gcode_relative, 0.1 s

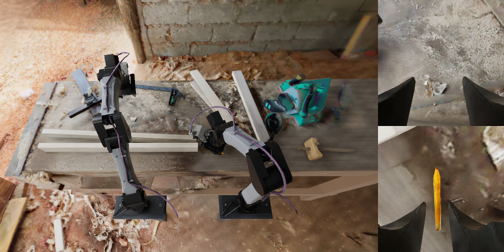R 252 -110 16, 10 25 -96, 92 -38 -1, 30. L 518 328 110, 45 2 -89, 10 -99 3, 62. Camera -98 6 953, 46 1 -89, 0 -100 -1

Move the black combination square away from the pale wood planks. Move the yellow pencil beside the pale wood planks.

T1 G91 G1 X0.0 Y0.0 Z0.0 A0.0 B0.0 C0.0 S30.3
T2 G91 G1 X0.3 Y-0.1 Z-0.1 A0.1 B0.2 C0.0 S62.0
